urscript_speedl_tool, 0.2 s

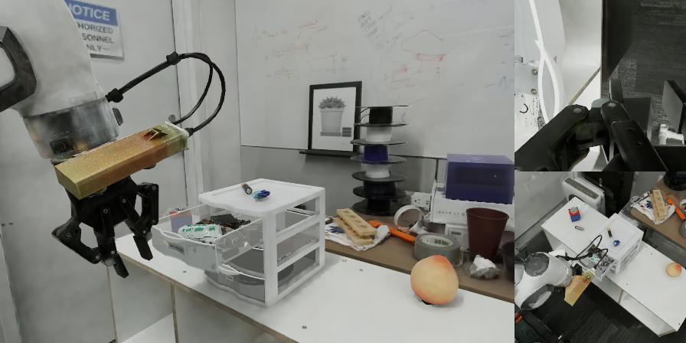R -179 199 414, 18 97 19, -61 26 -75, 36. Camera 339, -1 19 98, 100 4 0

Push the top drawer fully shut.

speedl(in_tool([0.001, 0.000, -0.002, 0.00, 0.00, 0.00]), a=5)
rq_move(150)
